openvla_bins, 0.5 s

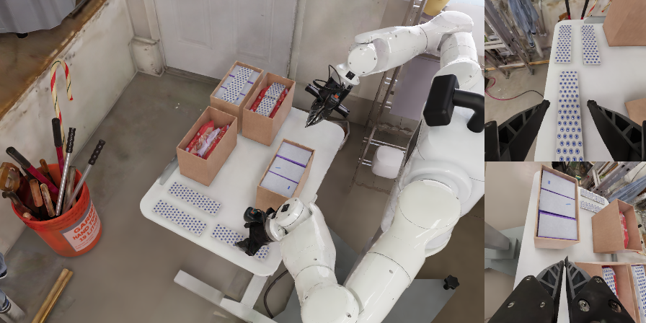R 203 -113 1331, -49 68 54, -84 -55 -6, 0. L 5 214 1252, -54 27 80, 44 -72 54, 65. Camera 1211, 0 -57 -82

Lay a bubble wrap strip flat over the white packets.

128 128 128 128 128 128 0 108 134 161 128 128 128 199
